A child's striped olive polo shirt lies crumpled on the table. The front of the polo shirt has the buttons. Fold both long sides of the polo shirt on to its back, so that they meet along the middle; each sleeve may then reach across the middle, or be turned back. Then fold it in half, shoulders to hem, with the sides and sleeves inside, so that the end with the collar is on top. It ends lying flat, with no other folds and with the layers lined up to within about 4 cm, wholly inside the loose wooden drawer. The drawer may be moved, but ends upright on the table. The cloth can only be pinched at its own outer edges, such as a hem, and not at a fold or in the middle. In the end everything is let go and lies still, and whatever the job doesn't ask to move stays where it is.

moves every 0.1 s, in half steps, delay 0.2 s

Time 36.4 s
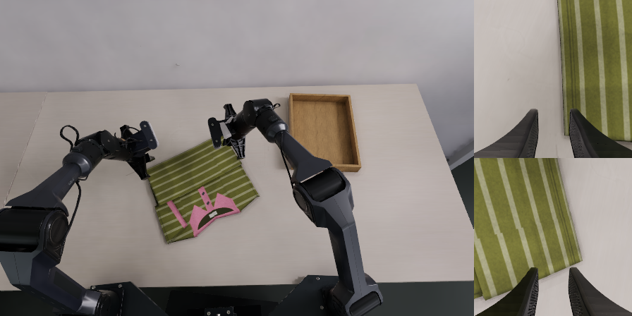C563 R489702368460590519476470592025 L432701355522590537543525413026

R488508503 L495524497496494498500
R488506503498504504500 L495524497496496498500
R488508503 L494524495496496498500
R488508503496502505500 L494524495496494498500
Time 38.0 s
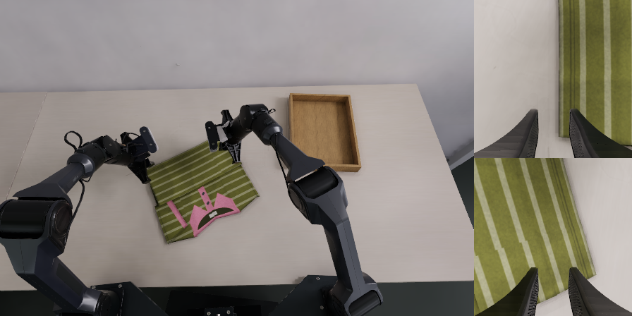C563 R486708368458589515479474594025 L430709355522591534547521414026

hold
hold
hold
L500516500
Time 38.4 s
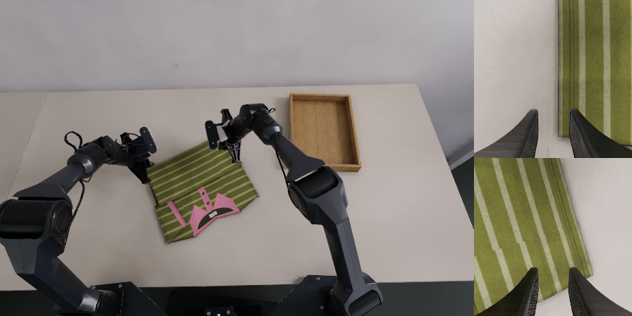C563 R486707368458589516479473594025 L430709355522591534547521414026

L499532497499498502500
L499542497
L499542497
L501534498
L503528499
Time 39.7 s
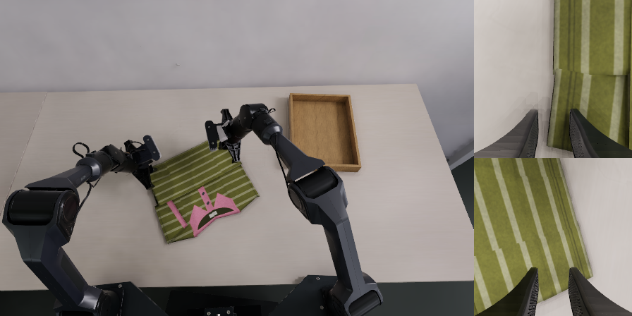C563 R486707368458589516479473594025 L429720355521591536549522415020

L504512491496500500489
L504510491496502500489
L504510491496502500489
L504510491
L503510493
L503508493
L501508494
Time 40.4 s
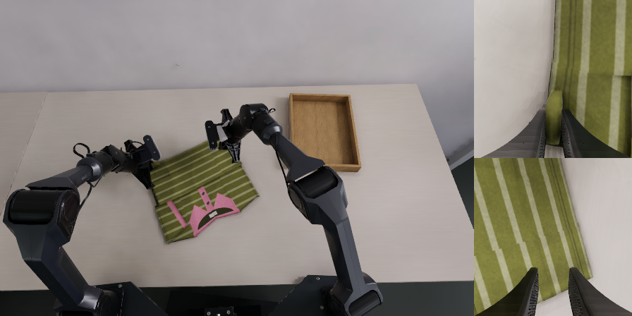C563 R486707368458589516479473594025 L429720355521591536549523416012

L501508494
L501508494
L500508496
L501508494
L500502496497504501490
L500496496498508499490
L500494496498518499490
L500494496497526501490
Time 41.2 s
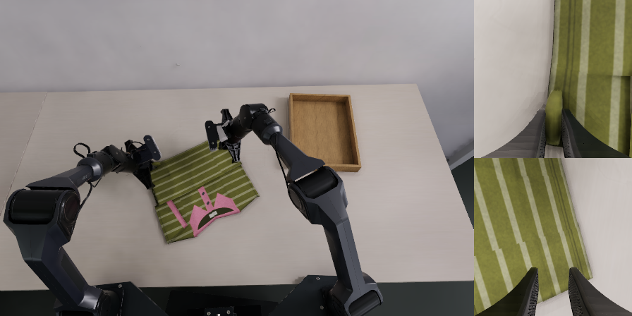C563 R486707368458589516479473594025 L430720355521591536549523416012

L501494494498532499490
L500494496498532499490
L499494497498534499490
L498494499498532499490
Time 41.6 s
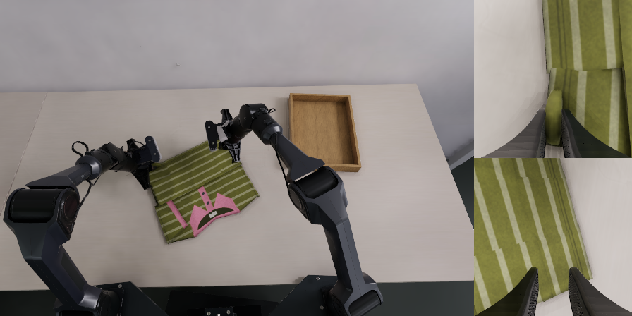C563 R486707368458589516479473594025 L430720355524591533538522410012

L498492499501528498490
L498492499501524498490
L497494501501516498490
L497494501501508498490
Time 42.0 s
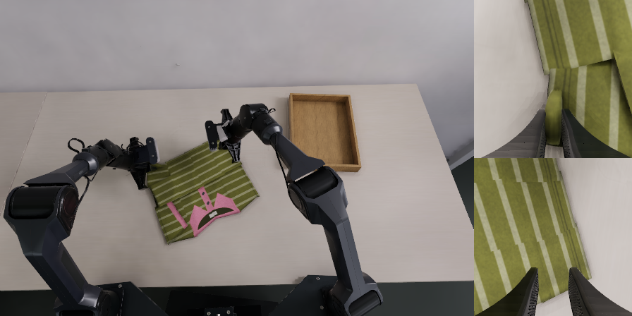C563 R486707368458589516479473594025 L430720355529592528523521405012

L497494501
L496494500
L496494500
L497494501
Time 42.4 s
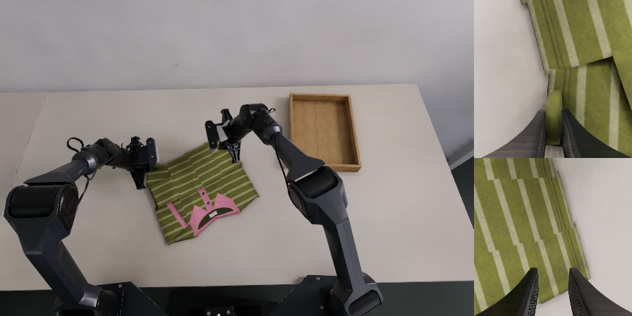C563 R486707368458589516479473594025 L430720355530592526519521404012

L499494502
L501494503
L501494503
L501494503
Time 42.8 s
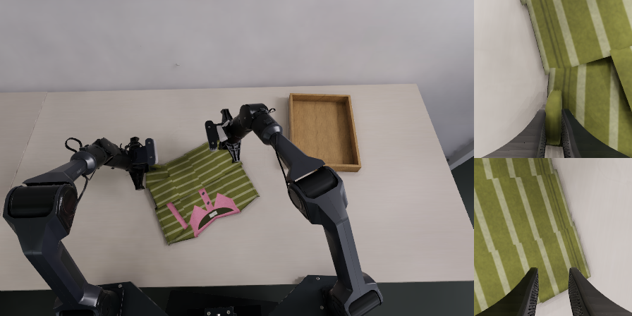C563 R486707368458589516479473594025 L430720354531592526519521404012

L500494504
L500496504
L500496504
L500496504
L501496503
L501496503
L501496503
L501496503
L499496502
L499496502
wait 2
R505502503 L506498501
R511502505500498500500 L512500499500498500490
R522506510501492498500 L524500496500494500490
R534508518501488498500 L536502493499490502490
R546510524501486498500 L547504489499488502490
R553512525500484500500 L551508486499486502490
R551512524500484500500 L549508485499488502490
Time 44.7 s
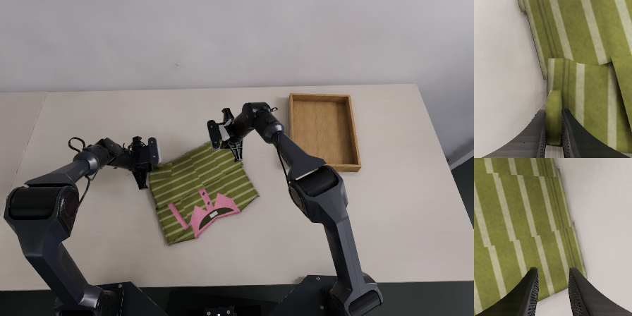C563 R488708370457589515476473593025 L433719354530591527521521405012

R544512519500486500500 L542508486499488502490
R533508513500488500500 L532508488499490502490
R529506509500490500500 L525506490499492502490
R524504509498490499500 L521506492
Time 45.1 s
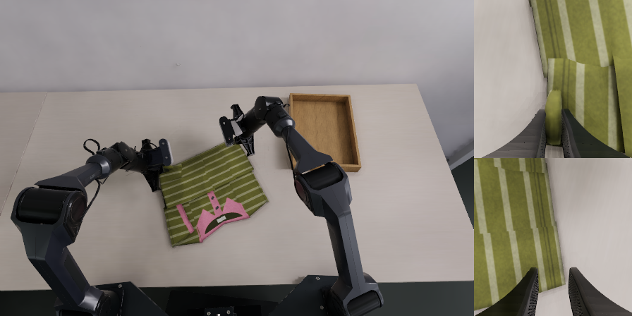C563 R495710374456589513470472591025 L441719352529591529528521406012

R523506507498490499500 L519506491499496502490
R522506506498492499500 L517506492501496503490
R518506504500494500500 L514506493
R518504504500494500500 L514506493501496503490
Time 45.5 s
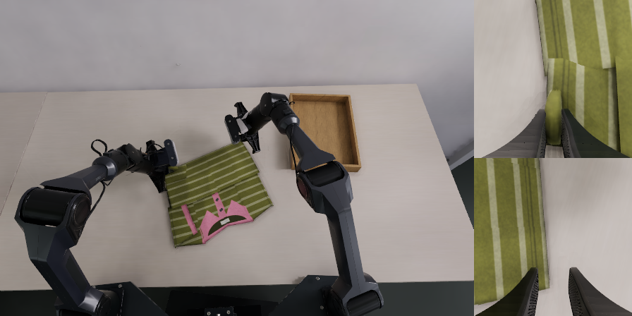C563 R498710376455589511466471590025 L445719352528591529531520407012

R520504505500494500500 L514506493
R516504503 L510506493
R513504501 L505504494
R507502499 L502504496
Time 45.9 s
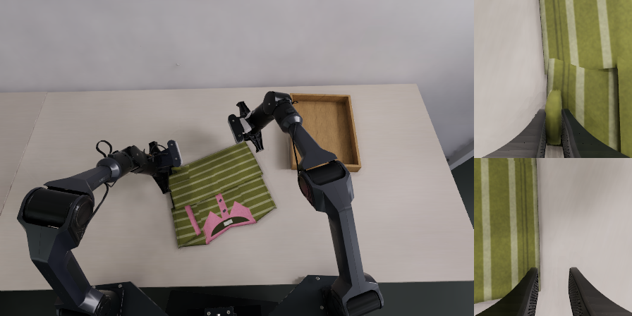C563 R501711377455589511464471588025 L447720351528591530533520408012

R505502498 L500504496
R505502498 L500504496
R505502498 L499504497
R505500498 L499504497
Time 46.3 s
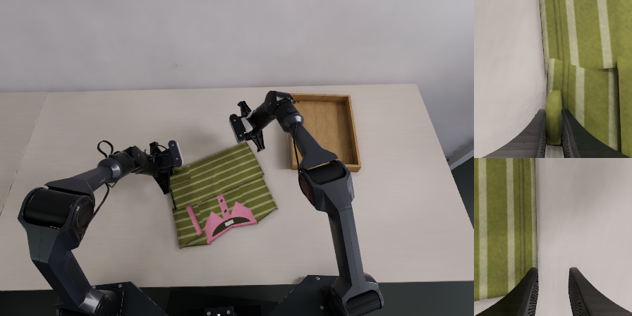C563 R501711377455589511463471588025 L448720351528591530533520408012

hold
hold
hold
hold
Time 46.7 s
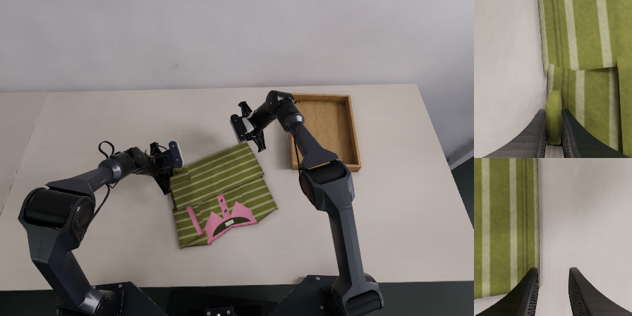C563 R502711377455589510463471588025 L448720351527591530533521408012

hold
R500516496
R499532493
R500544491
R499540497500502500500
R498532499
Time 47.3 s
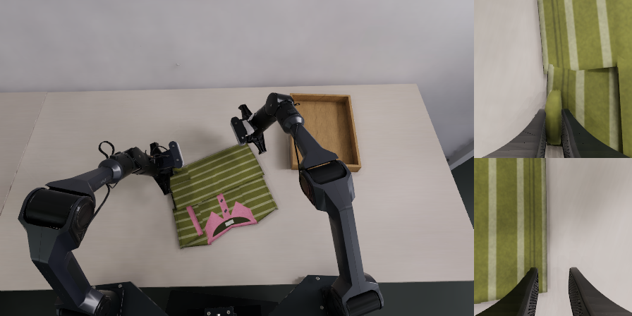C563 R502714375455589508462473588025 L448720351527591530532521408012

R497526501
R498526499
R498526499
R497526501
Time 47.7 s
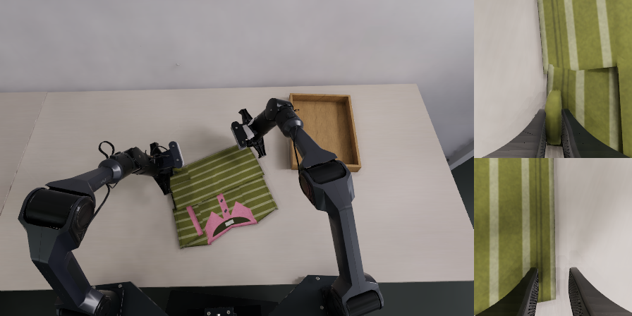C563 R502718375455589508462473589025 L448720351527591530532521408012

R498528499
R498530499
R500530500501502498474
R501528498499502497474
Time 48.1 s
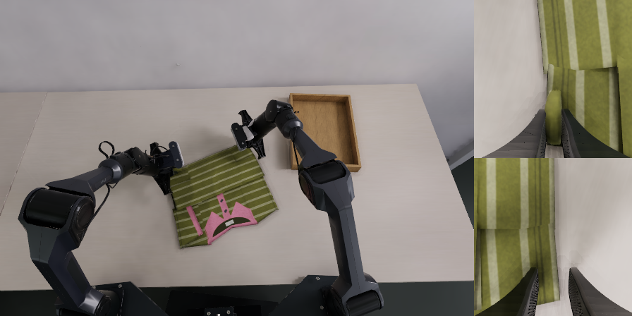C563 R502719375454588509463472589025 L448720351527591530532521408012

R502528496499502497487
R503526495497500496488
R503526495497500496488
R503526495497500496488
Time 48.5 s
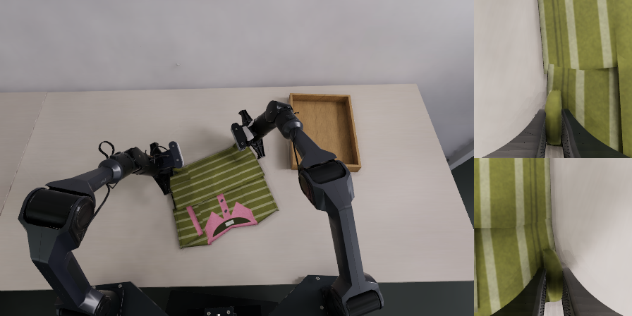C563 R502720376454588510464471588013 L448720350527591530532521408012

R501524494
R503524495
R503524495
R503522495
R503522495
R503524495
R503522495
R503522495
R503508495 L501486503
R504492497499502497490 L501472507502500501490
R506454501504504497490 L500436513505504503490
R507418503507506499490 L502404523508506502490
R508382506513508501490 L503380532512508503490
